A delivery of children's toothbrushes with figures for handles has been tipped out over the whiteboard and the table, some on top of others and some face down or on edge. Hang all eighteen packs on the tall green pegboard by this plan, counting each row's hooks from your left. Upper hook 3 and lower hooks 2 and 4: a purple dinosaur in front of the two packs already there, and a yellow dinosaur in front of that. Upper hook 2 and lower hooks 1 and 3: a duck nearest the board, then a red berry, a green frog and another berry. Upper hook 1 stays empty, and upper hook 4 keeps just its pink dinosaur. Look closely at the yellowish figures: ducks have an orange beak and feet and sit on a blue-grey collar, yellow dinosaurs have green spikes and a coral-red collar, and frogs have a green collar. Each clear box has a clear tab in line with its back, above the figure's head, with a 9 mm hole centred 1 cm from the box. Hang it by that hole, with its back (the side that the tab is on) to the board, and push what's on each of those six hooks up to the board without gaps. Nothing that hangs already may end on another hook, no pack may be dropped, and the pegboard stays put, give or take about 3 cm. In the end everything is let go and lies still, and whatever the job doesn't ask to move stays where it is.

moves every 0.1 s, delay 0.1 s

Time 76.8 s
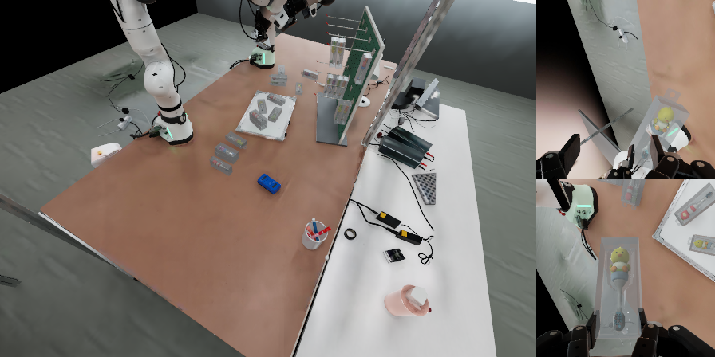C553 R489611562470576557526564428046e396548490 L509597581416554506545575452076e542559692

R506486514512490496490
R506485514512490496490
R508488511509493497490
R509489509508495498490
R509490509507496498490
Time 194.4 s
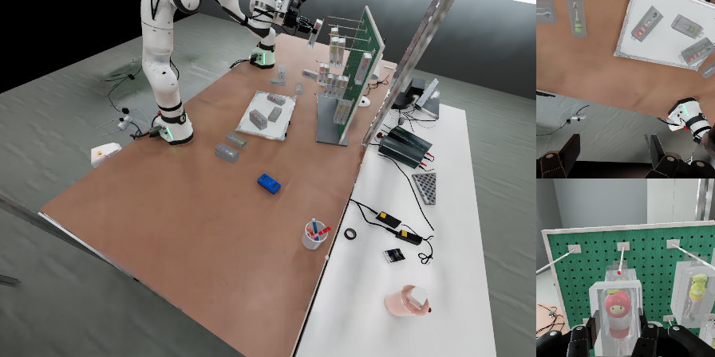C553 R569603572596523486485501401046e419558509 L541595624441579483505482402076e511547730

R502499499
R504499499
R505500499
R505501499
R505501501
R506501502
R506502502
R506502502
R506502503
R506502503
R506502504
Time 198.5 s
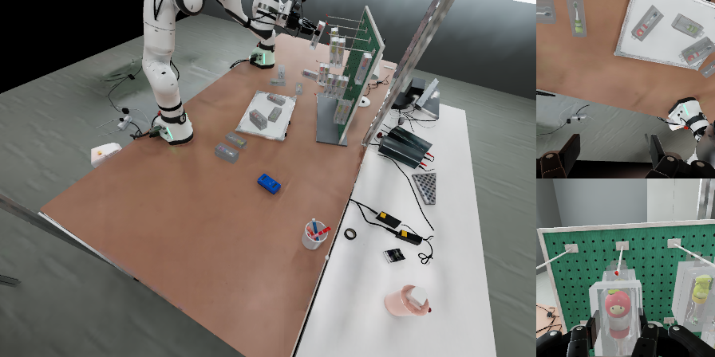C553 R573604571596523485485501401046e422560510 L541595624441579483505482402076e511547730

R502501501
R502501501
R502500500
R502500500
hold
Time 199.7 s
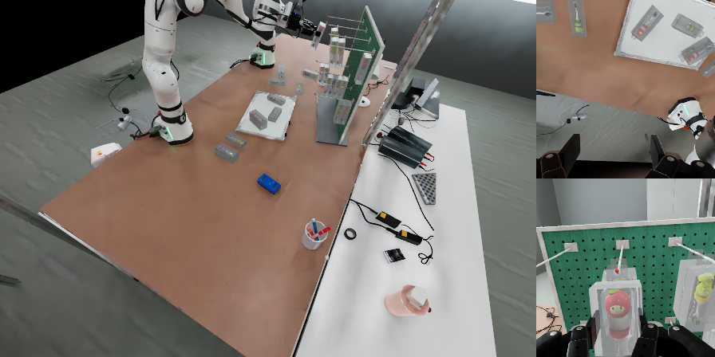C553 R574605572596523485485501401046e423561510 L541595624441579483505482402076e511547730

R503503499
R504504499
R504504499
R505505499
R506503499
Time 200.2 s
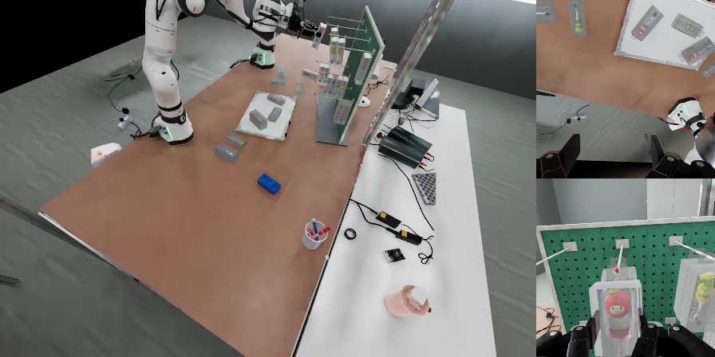C553 R575606571596523485485501401046e424561511 L541595624441579483505482402076e511547730

R506503499
R507502499
R507501499
R505500499
R503500500
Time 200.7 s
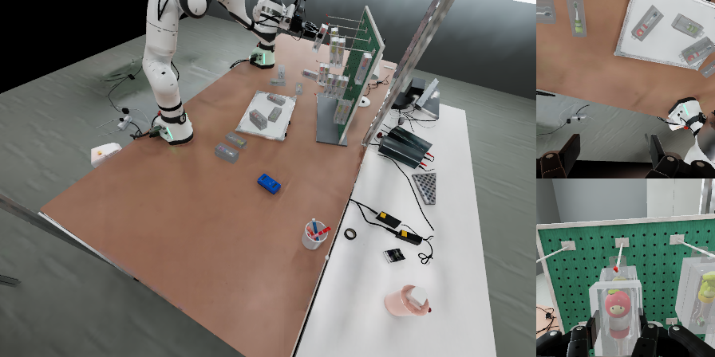C553 R577607571596523485485502401046e425562511 L541595624441579483505482402076e511547730

hold
hold
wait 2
R513500497499500496490
R525500496499500492490
R539503494499500486490
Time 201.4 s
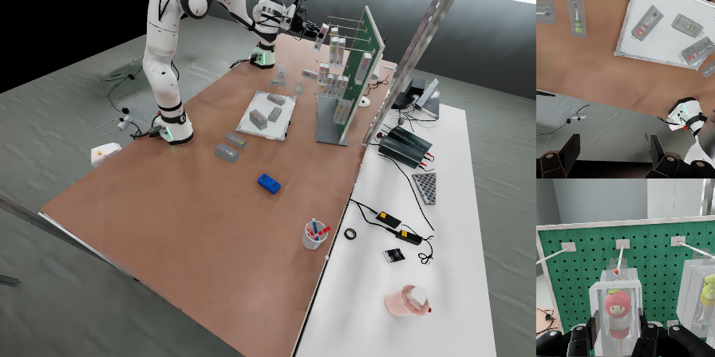C553 R579607571597521486485501401046e427564512 L541595624441579483505482402076e511547730

R547506494498501481490
R537506497499501485490
R523503500500502490490
R510498502500502495527
R502496502501501497527
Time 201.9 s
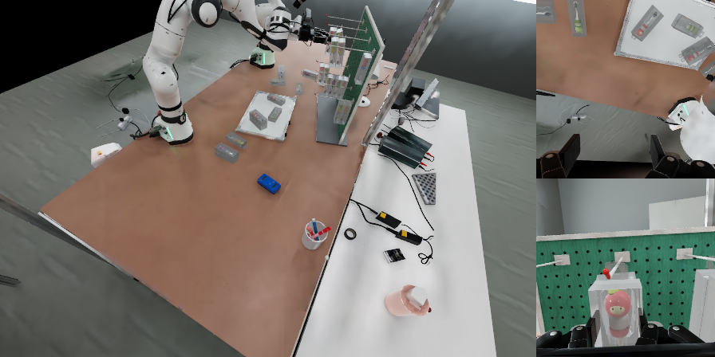C553 R591609568599505486486501401046e434571515 L541595624441579483505482402076e511547730

R499496501500501498527
R498496500500501498519
R498497500500502498506
R498498500
R498499501
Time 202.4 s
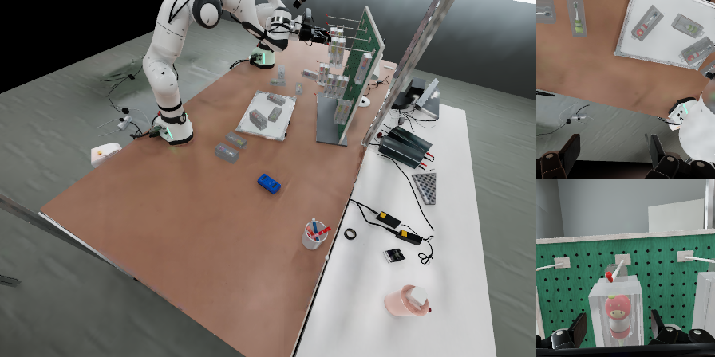C553 R592608569599503486486502401072e435572516 L541595624441579483505482402076e511547730

hold
R499502499
R500502498
R500502498
R499502498
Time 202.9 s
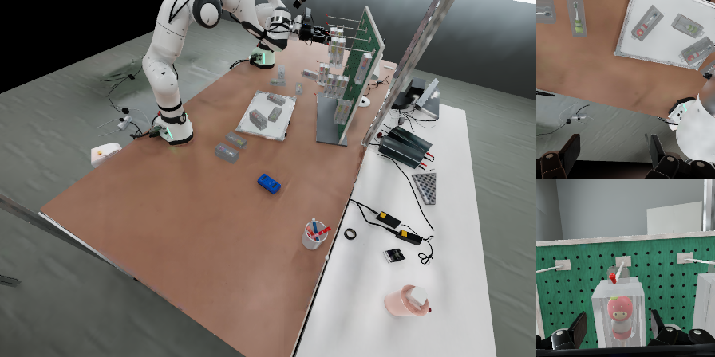C553 R592608569599502485485502401072e434572516 L541595624441579483505482402076e511547730

R484501501
R469501504
R465500504
R457503501507500505500
R455506496514501509500
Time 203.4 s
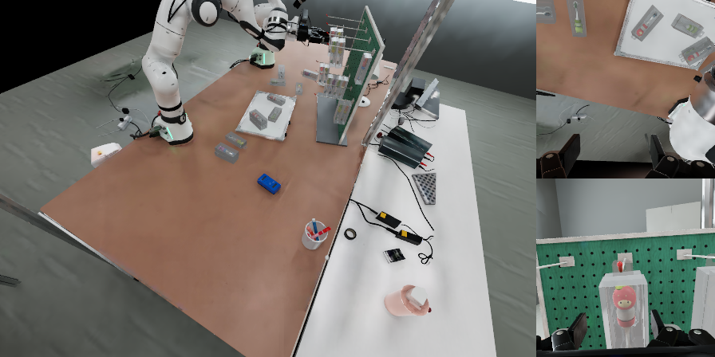C553 R587609572599502485485503401072e432570517 L541595624441579483505482402076e511547730

R454514488519505513500
R453522485522507516500
R454529485522509516500
R456533486522510516500
R458536485521512516500
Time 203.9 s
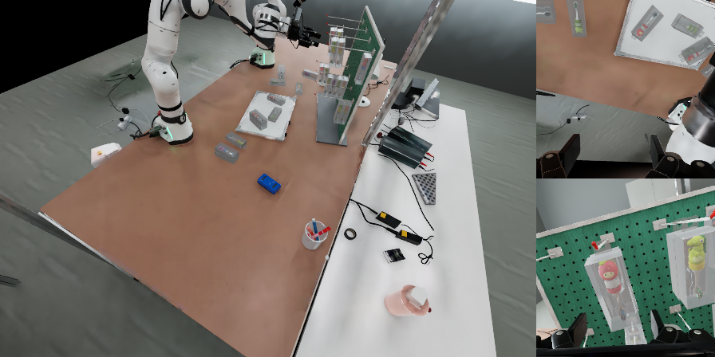C553 R575616570596519480476523406072e426564514 L541595624441579483505482402076e511547730

R460536484521513516500
R461536483520515515500
R462535483520516514500
R463535483520516513500
R464534484520516513500
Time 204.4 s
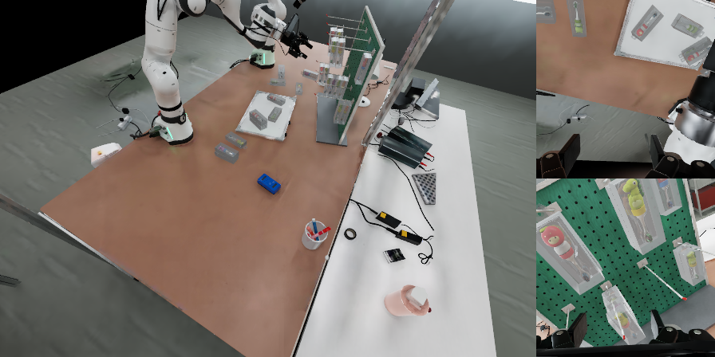C553 R564630566587540471455540421072e423562513 L541595624441579483505482402076e511547730

R465534484520517512500
R465533484520517512500
R465533485520517512500
R465533486520517512500
R466532486520517512500
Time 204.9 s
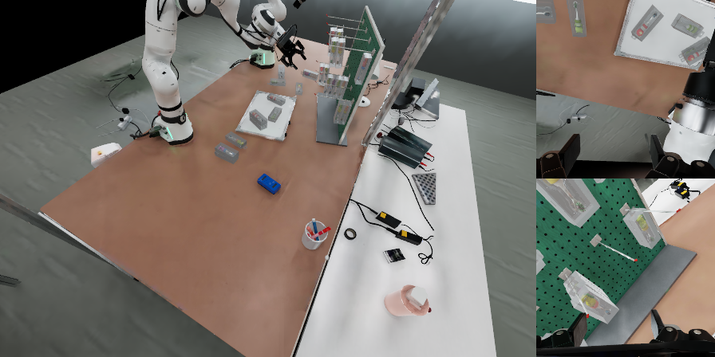C553 R555645562573559466434550445072e423561512 L541595624441579483505482402076e511547730

R467531486520517512500
R467531487521516512500
R468531489522516511500
R468532491522515511500
R469532492523515512500
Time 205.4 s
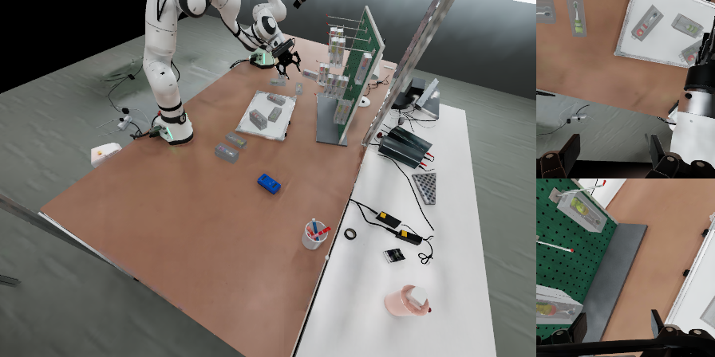C553 R546659556556575466417550474072e424561510 L541595624441579483505482402076e511547730

R469532493523514513500
R470531493523514513500
R471531493522514513500
R472532494521514513500
R473533496520514514500
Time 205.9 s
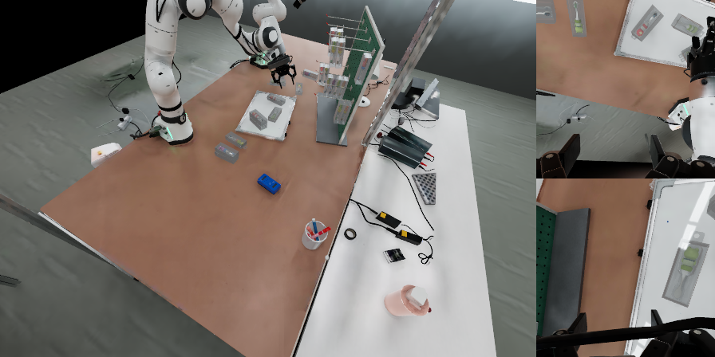C553 R538674552537590477408539505072e426561507 L541595624441579483505482402076e511547730

R475535497520514515500
R479536499518513516500e511505494
R484534500516511515500e513508496
R489528502513508512500
R494523504510505509500
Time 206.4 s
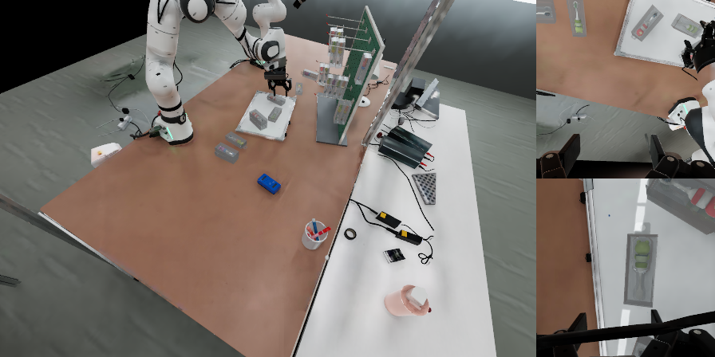C553 R528688548515598489406518531072e429563504 L541595624441579483505482402076e511547730

R497518505509503507500
R500514506508501506500
R503510508507501505500
R504507509507500505500
R504506509507500505500
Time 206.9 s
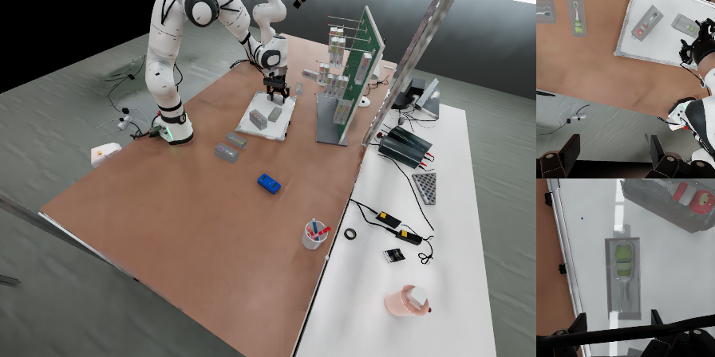C553 R525696547506600493408508538072e433566504 L541595624441579483505482402076e511547730

R503505509506499505500
R503505508506499505500
R502504508505499505500
R503501508505499504500
R503498508505498503500
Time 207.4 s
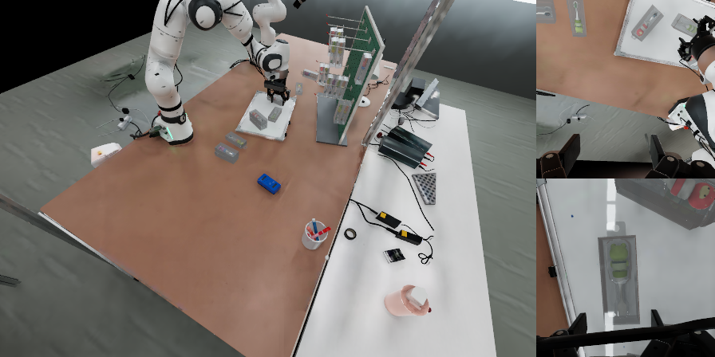C553 R525700547502600496409503541072e436568504 L541595624441579483505482402076e511547730

R503495508505498502500
R503494508505498502500
R503494508505498502500
R503494508504498502500
R503495506503498501500
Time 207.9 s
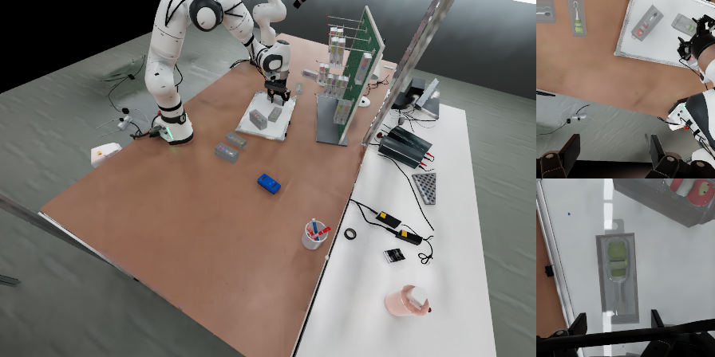C553 R525700548500600497409501541072e437569504 L541595624441579483505482402076e511547730

R502497504
R501499502
R499501501
hold
hold
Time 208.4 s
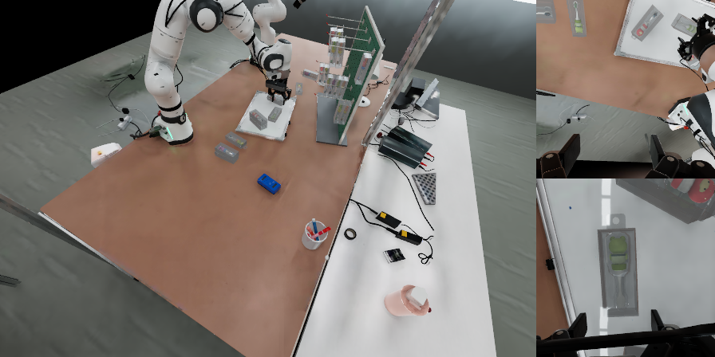C553 R526699549500600500408500539072e437569503 L541595624441579483505482402076e511547730

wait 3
R501512500
R502521500
R502524501
R504526501
R506524501
